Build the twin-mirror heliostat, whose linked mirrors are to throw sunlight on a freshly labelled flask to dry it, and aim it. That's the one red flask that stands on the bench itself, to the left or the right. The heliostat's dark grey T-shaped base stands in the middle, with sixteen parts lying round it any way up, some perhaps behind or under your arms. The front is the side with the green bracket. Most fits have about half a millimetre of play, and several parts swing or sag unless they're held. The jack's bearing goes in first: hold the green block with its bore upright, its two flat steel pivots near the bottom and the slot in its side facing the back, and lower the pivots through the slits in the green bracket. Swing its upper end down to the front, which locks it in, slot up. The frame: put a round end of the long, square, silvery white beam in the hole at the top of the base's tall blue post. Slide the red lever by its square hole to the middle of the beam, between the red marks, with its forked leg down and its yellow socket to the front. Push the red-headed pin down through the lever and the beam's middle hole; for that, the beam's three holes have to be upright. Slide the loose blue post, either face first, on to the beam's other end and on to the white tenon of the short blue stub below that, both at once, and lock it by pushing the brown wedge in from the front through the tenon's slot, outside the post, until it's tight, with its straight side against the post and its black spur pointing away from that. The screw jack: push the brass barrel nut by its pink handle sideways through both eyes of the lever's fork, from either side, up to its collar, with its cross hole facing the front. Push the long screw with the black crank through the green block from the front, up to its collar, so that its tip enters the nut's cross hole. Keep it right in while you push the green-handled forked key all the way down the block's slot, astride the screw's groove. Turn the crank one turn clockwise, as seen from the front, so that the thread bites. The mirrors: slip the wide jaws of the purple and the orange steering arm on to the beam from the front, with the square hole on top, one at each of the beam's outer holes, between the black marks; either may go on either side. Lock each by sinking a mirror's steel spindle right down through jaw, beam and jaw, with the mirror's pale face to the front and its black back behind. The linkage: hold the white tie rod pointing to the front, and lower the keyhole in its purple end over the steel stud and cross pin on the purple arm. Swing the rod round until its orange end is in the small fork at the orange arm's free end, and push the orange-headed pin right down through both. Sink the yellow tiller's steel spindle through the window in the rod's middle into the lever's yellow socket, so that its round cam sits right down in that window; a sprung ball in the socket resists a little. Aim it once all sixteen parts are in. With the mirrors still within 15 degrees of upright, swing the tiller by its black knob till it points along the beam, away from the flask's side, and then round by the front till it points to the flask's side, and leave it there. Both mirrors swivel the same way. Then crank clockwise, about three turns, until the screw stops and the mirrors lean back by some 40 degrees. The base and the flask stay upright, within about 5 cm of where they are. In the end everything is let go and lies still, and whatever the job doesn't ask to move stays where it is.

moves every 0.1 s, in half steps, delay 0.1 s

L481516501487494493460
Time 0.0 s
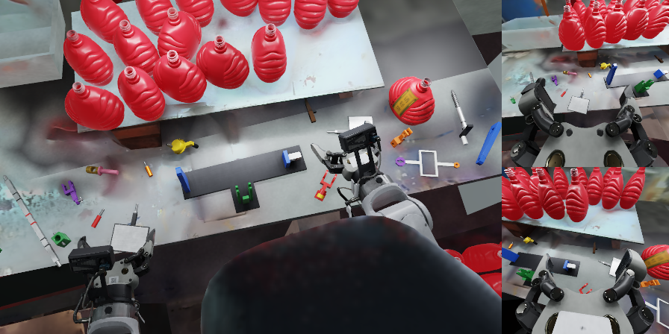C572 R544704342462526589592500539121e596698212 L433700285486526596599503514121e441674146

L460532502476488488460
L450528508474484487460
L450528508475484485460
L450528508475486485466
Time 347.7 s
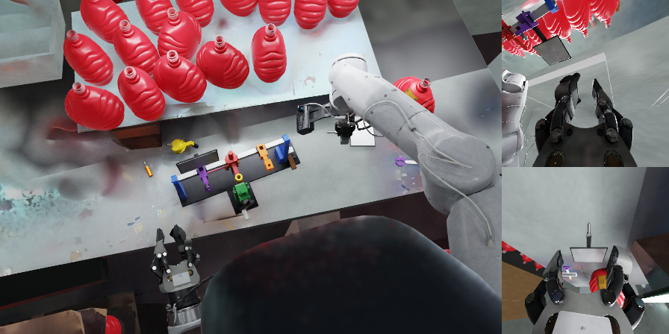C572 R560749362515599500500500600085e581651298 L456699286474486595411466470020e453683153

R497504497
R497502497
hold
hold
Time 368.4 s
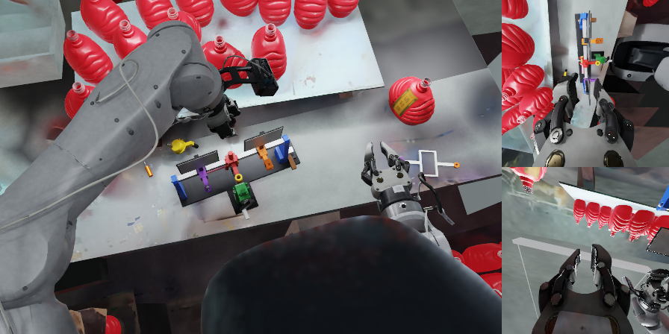C572 R565698332487528595404520481020e626680212 L486681332523597506535497407026e431613262

R535528509485506500500e495502495 L463464490
R537530508485506502500 L467464491
R543536509479506503500 L458458485e478460475
R553542512477510502500 L448446486e475450469
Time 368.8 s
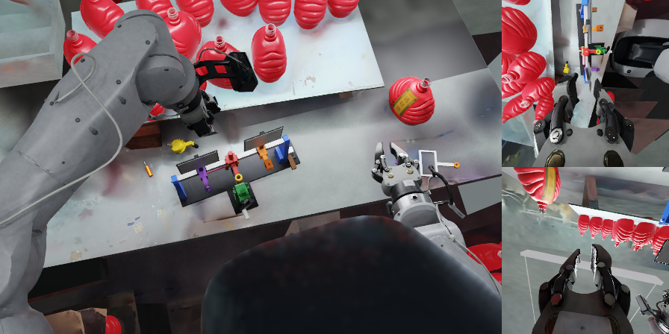C572 R573705333490540591403516482020e626679211 L478673330524597505535497407026e425609258

R535524509485506500500 L460462494
R538528512484506500500 L482486497
R548538513477508502500
R554538516479508503500
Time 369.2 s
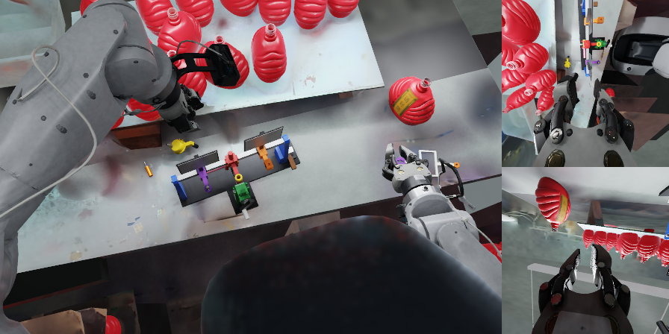C572 R581713334494553584402512485020e626679213 L472667328523597506536497407026e422603254

R554536516479508503500e497508520 Le507480496
R556542515475510502500e497510526 Le509478496
R552536516479510503500
R551536518479508503500
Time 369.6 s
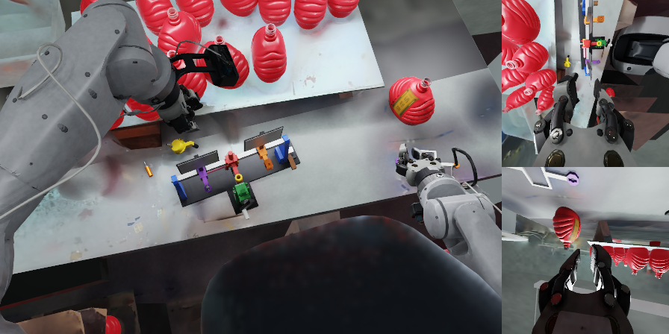C572 R592722336497567574401508489020e627680218 L471667328523597506536497407026e423601254

R558542517475508502500
R554536516477508500500
R554534516477510502500
R556540517474510504500 Le507484498
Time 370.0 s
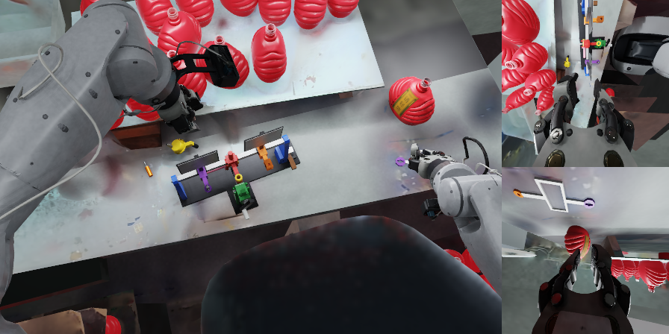C572 R602731338500579561400505494020e628680225 L472667328523597506536497407026e423601254

R552538516477508502500 Le507484498
R552538516477508500500e494504546
R552540516477508502500e491504549
R547536517479508503500
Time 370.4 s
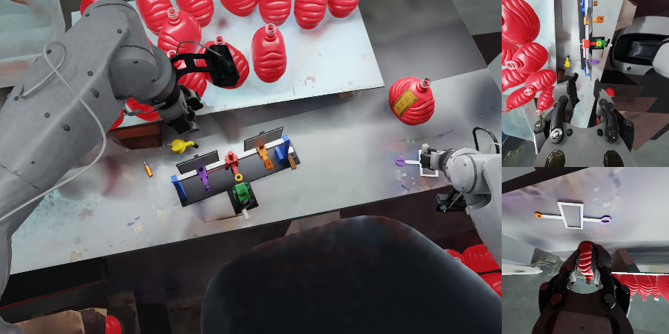C572 R612739340501589546400502499020e628680234 L472667328523597506536497407026e424599254

R528518512487506501500
R522514510489504501500
R523518506489504503500
R527518507489504501500
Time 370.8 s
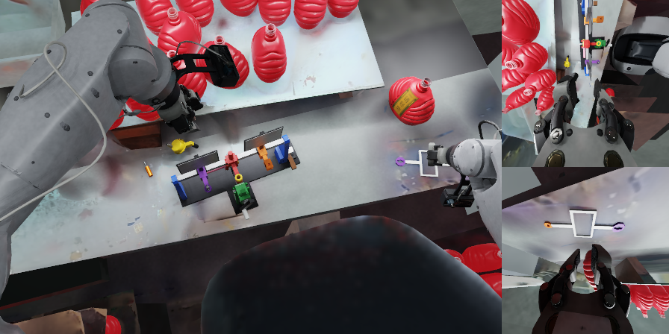C572 R618745342501593536400501502020e627680240 L472667328523597506536497407026e424599254

R521514506492504500500
R515510506492502500500
R511508505494502500500
R511506505494502500500
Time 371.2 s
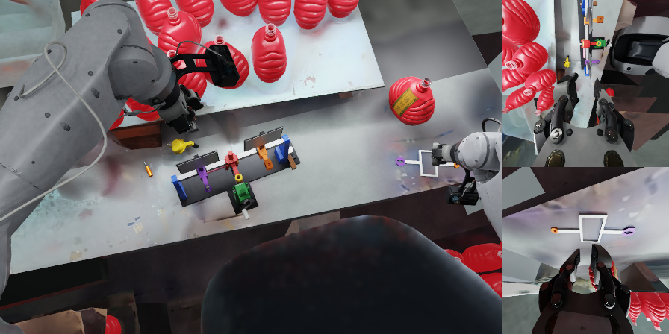C572 R622748343502595531400501504020e626679245 L472667328523597506536497407026e424599254

R512508503494502500500 Le505490497
R513508506494502500500e506486518 Le505490497
R510506503e509486515
R510500503
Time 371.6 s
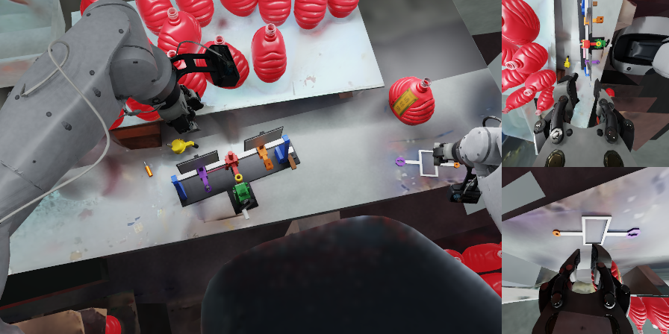C572 R624750343501596527400500505020e626678248 L472667328523597506536497407026e425598254

R504498501
hold
hold
hold
